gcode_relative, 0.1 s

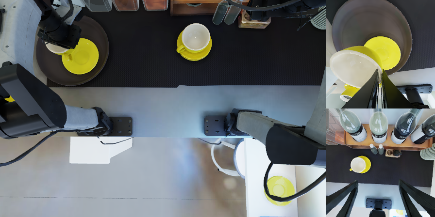R 275 -235 568, 40 7 -92, 6 -100 -5, 85. L 266 314 403, 1 12 -99, -30 -95 -12, 8. Camera -4 -5 997, 10 3 -99, 0 -100 -3

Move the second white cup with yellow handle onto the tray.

T1 G91 G1 X1.5 Y13.6 Z-5.0 A1.2 B0.6 C0.6 S74.0
T2 G91 G1 X7.2 Y12.4 Z-2.0 A-0.1 B-0.1 C-3.1 S0.0
